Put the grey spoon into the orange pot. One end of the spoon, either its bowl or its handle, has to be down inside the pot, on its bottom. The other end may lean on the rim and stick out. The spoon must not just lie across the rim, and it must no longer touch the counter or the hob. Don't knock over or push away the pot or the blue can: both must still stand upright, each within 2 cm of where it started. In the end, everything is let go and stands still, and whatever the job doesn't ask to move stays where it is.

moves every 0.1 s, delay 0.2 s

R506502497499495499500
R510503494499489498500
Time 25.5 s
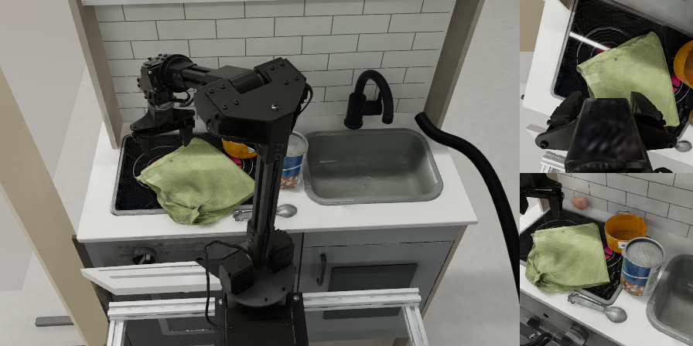C548 R462652399488598512410494457056

R523506488498480495493
R531509482497473493493
R536510479496470492492
R538511479496468491500
R540513479497467491494
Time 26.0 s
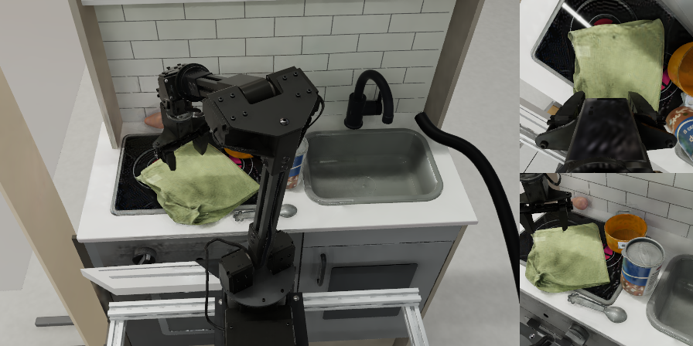C548 R474654393493600505430499429049

R540514479497467491500
R539516480497467491494
R537519481497467491500
R530524487498470492494
R523526492498473492500
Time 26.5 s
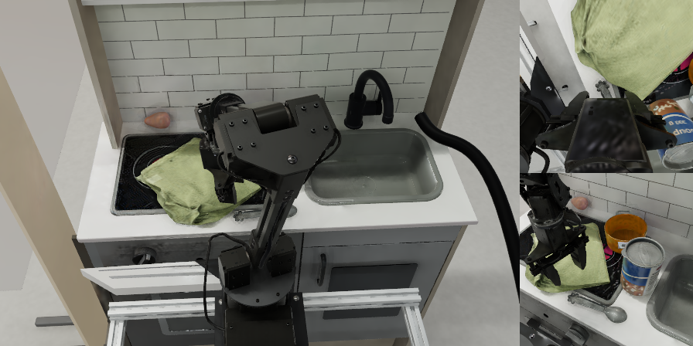C548 R496661383509600498485499401040

R511521498499485495500
R502518501498496499500
R499510503
R500504501
R500501501
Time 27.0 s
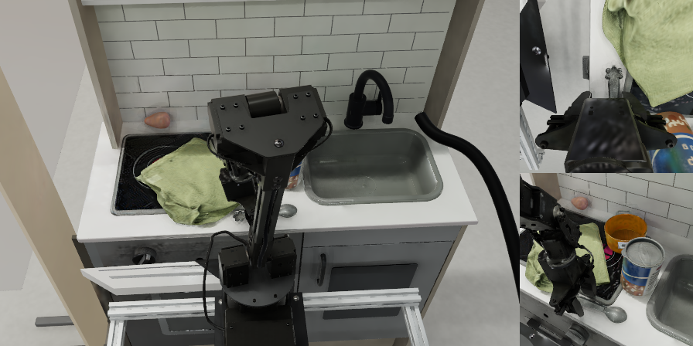C548 R503670382517599500516497401035

R500501501
R500501502
R500501502
hold
hold
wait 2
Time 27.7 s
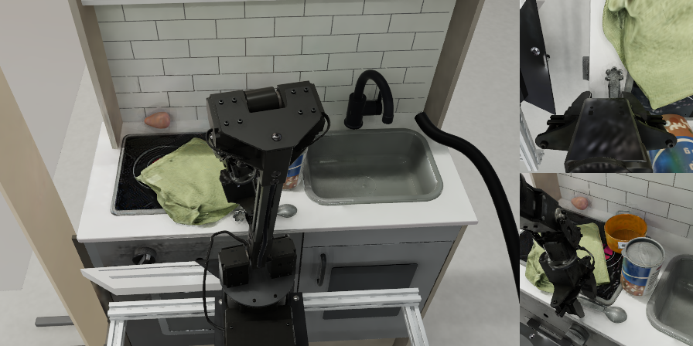C548 R503671382517599500516497401035

R500502501
R500503501
R501505500
R500505500
R500505498
R501504499
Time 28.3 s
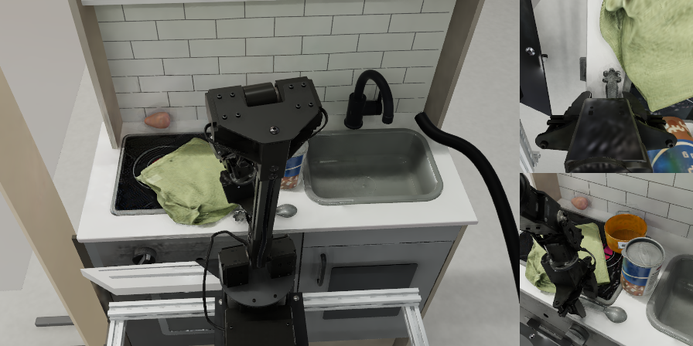C548 R503672383517599501518498402035

R500504499
R500505499
R500500500
R500500500
hold
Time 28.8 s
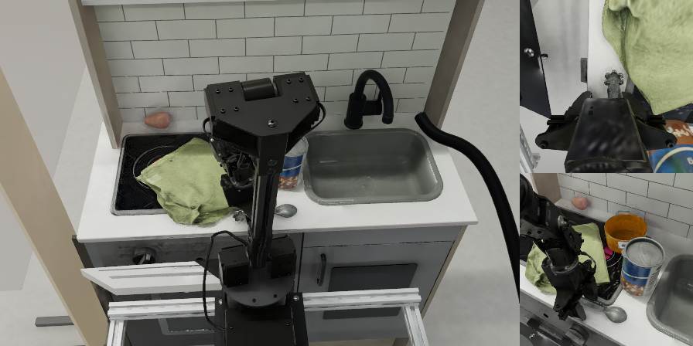C548 R504673383517599500518497402034

hold
R500501499500500500492
R500501497500500500492
R501502495500500500487
R501503494500500500491
R500503496500500500483
R500502497500500500487
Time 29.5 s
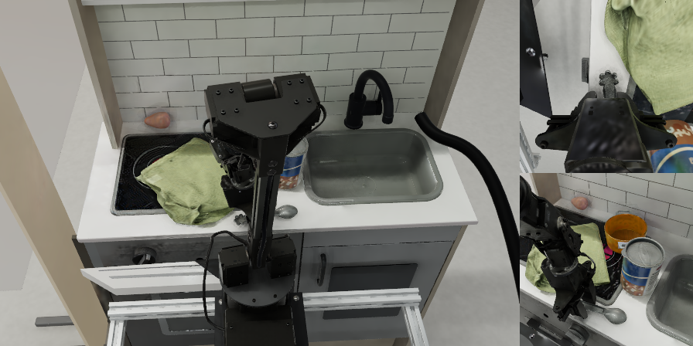C548 R504673382517598501518497402022

R500502496499501500494
R500503497499501500494
R500503497499500500494
R500502497
R500502497
R500503497
R500503497
R500502497
R500502497
R500503497
R500503497
R499494495
R498486493
R490472499499502505490
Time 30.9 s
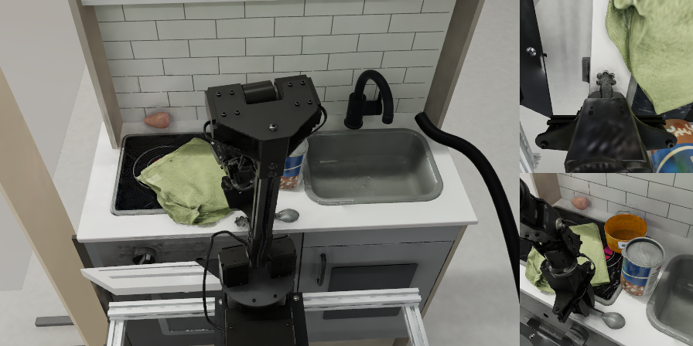C548 R504673382518598501518498402013

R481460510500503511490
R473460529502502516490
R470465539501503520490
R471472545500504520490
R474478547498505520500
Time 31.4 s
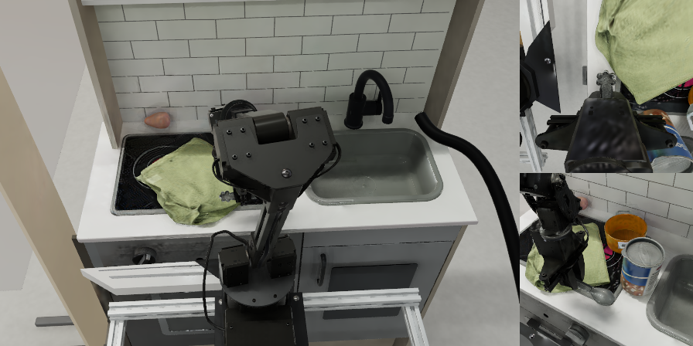C548 R497660386502600498514498401011

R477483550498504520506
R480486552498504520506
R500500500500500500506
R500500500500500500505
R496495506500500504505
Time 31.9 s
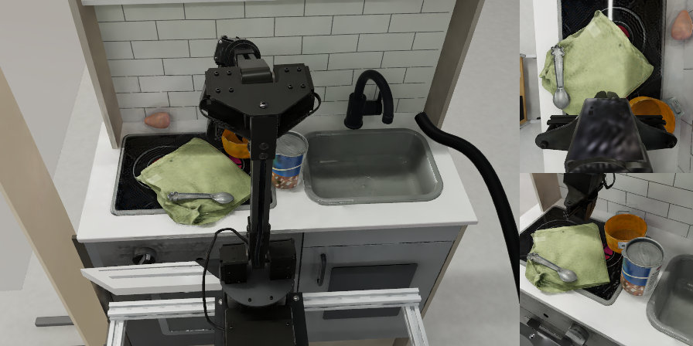C548 R486652407471596497508499400002

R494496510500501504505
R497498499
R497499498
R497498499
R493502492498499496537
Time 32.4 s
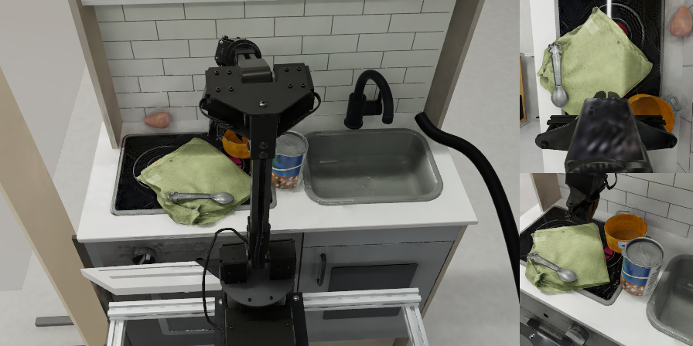C548 R486652408471596498506500400003

R490507484496500490537
R485513474494500483523
R482517468493499479505
R481519467493498478500
R482520467492498478500
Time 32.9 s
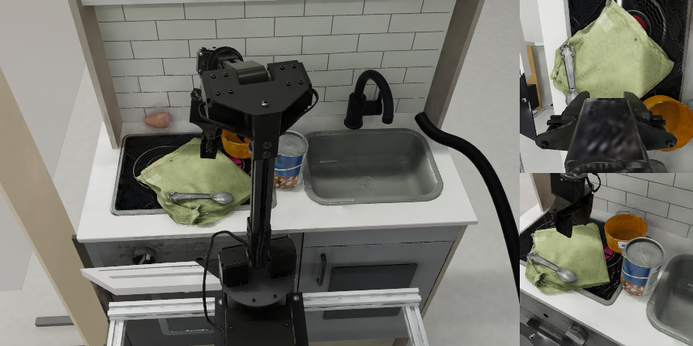C548 R483655401487599491504491400040

R486518473493498484500
R490515480495498489500
R496508490498499494500
R499503495
R501501498
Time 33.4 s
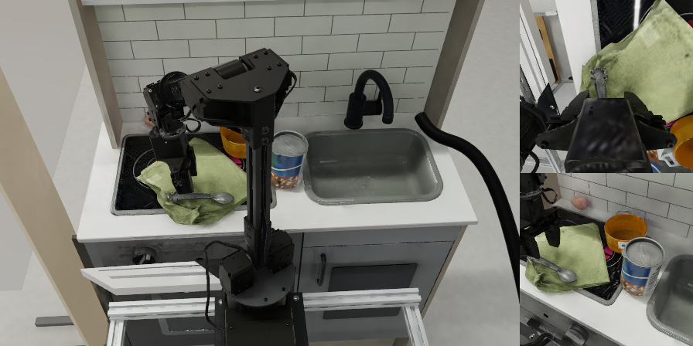C548 R475661390513598482500482402040

hold
hold
hold
hold
hold
hold
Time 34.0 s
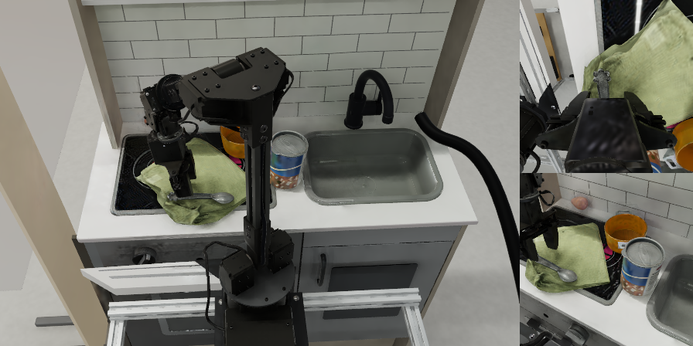C548 R475662389515597482501481402040

hold
R500502500
R500504500
R501506500
R500506500
R499506501
R500506501
R500506501
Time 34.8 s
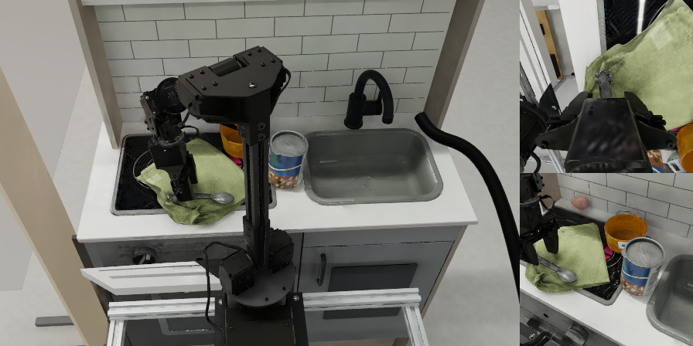C548 R476663388516597480501480402040

R500506501
R500506501
R500506501
R500506501
R500507501
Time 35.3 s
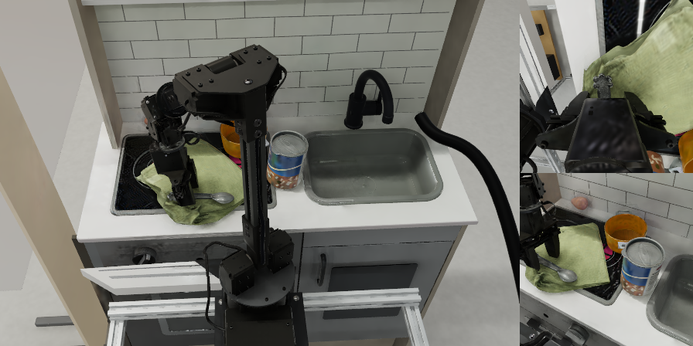C548 R476666388516597480501480402040

R500500500
R500500500
hold
hold
R500501501504500502489
R500501501507501505489
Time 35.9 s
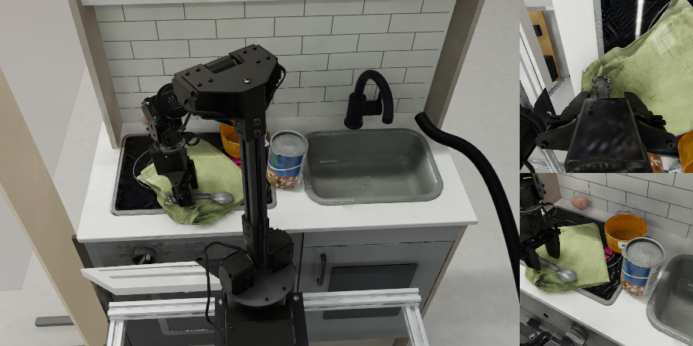C548 R476667389515597481501481402040

R500501500507501505487
R500501500506500504492
R500502500503500503495
R500503500
R500503500
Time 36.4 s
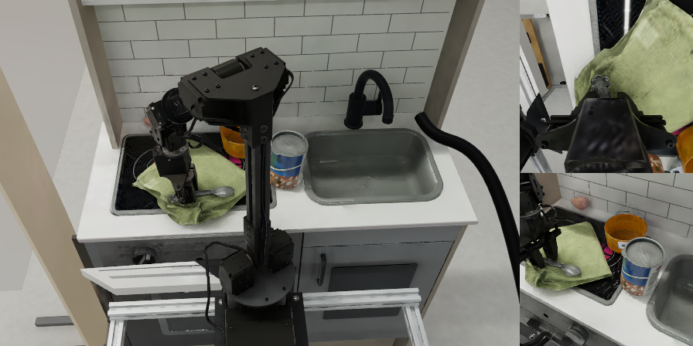C548 R476667389510599490501490401023

R500504500
R500505500
R500505500
R500506500
R500500500
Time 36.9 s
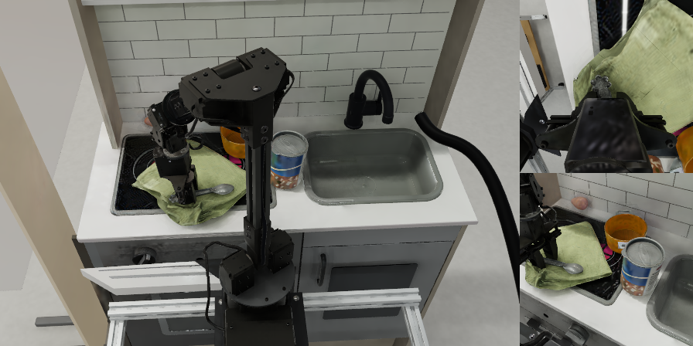C548 R476668389509599491501491400023

R500500500
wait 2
R500500500
R500499500
R500499501500500500484
R500500500500500500484
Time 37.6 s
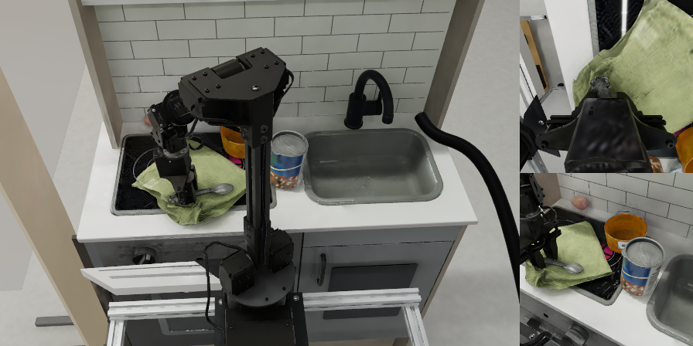C548 R476668389509599491501491400023

R500500500500500500492
R500500500500500500495
R500500500500500500494
R500500500500500500494
hold
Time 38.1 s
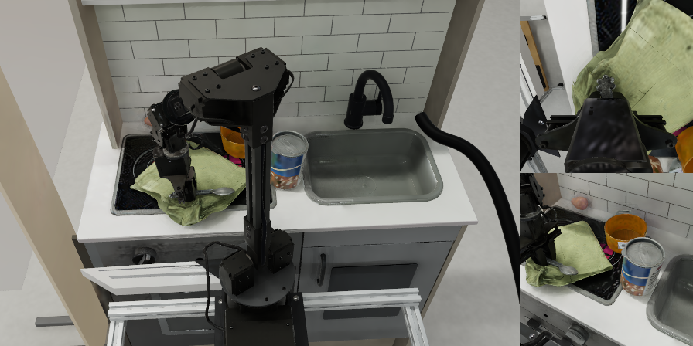C548 R476668389509599491501491400013

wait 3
R500496500
R500491500
R500488500
R499487501
R498491502
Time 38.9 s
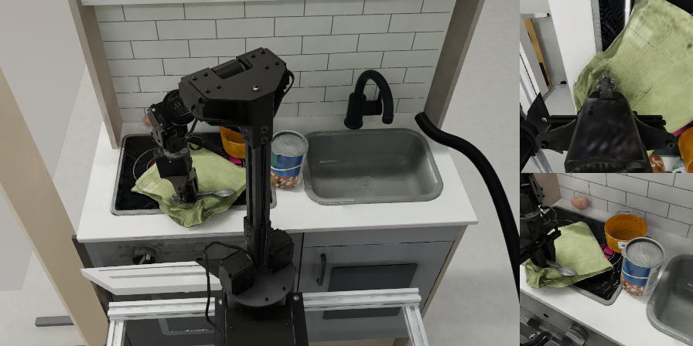C548 R477667388511599489501489401013

R497494503
R498496503
R498496503
R498496503
R498496503
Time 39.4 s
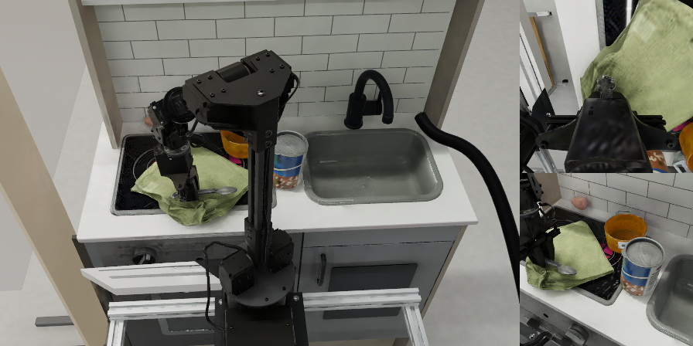C548 R477666387511599488500488401013

R498497502
R499498501
hold
hold
hold
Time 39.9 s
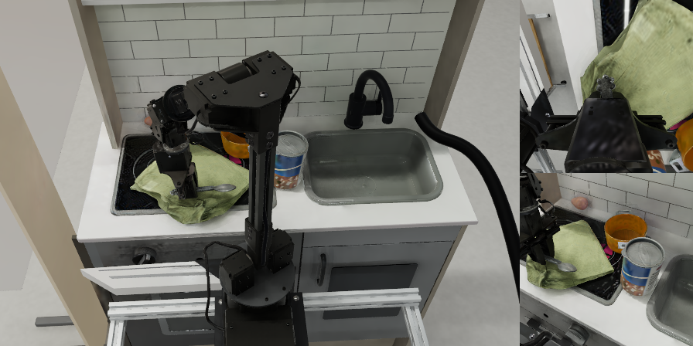C548 R477665388510599490501490401013

hold
hold
hold
hold
hold
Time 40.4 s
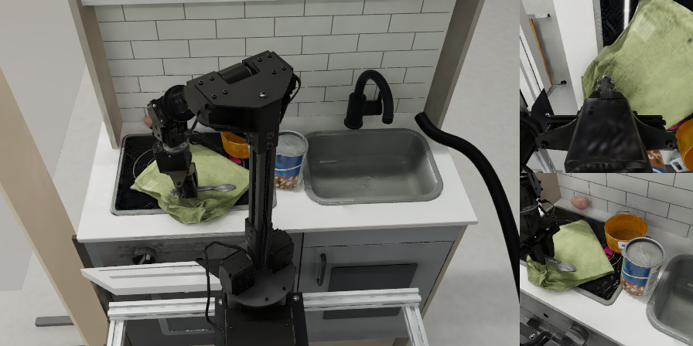C548 R477665388510599490501490401013

hold
hold
R502492506
R502484513
R504477529502501516490
